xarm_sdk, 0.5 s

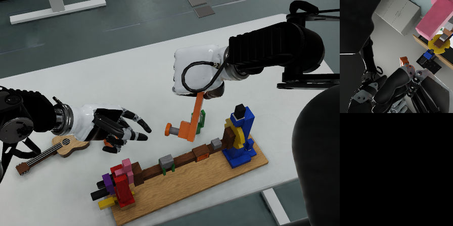R 392 3 300, -4 -8 -100, 48 87 -9, 11, tips -46 127 177, -52 165 195, -52 124 145, -72 130 134, -91 136 124. L 361 120 261, -38 -92 -1, 73 -29 -62, 34, tips 51 110 185, 55 180 196, 55 125 144, 76 130 135, 96 133 126. Camera -14 172 858, 56 -15 -82, -26 -97 0
right.set_servo_cartesian([392.0, 2.8, 299.9, -174.7, 0.1, 151.3])
right.set_gripper_position(101)
right.move_thumb(-45.7, 127.4, 176.8)
right.move_index(-52.2, 164.6, 195.4)
right.move_middle(-52.4, 124.5, 144.9)
right.move_ring(-71.6, 130.1, 133.8)
right.move_little(-90.9, 136.1, 123.7)
left.set_servo_cartesian([360.6, 119.8, 261.5, -90.7, 51.7, 157.1])
left.set_gripper_position(309)
left.move_thumb(51.5, 109.6, 185.5)
left.move_index(54.7, 179.5, 196.4)
left.move_middle(55.1, 125.0, 144.0)
left.move_ring(75.9, 129.7, 135.3)
left.move_little(96.2, 133.3, 126.4)

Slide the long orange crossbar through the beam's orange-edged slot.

right.set_servo_cartesian([383.2, 10.6, 312.1, -173.4, 1.7, 153.7])
right.set_gripper_position(0)
right.move_index(-52.2, 164.4, 195.3)
left.set_servo_cartesian([354.8, 110.6, 263.2, -87.8, 49.4, 157.9])
left.set_gripper_position(361)
left.move_thumb(51.5, 109.8, 185.5)
left.move_index(54.8, 179.2, 196.4)
